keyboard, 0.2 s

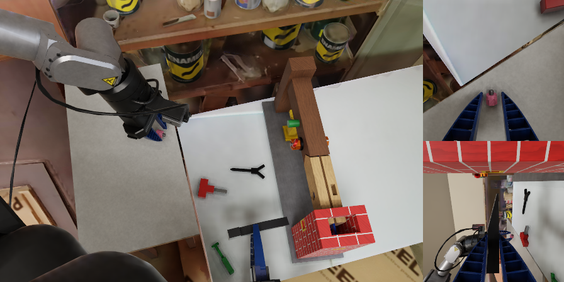R 80 671 106, -6 1 100, -1 100 -1, 16. L -125 751 357, 26 96 -8, -30 0 -95, 30. Camera 775, 0 91 41, 100 0 0

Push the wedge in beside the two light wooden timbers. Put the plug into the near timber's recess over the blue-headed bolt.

R> x16 L> a3 f1 s2 k3 l9
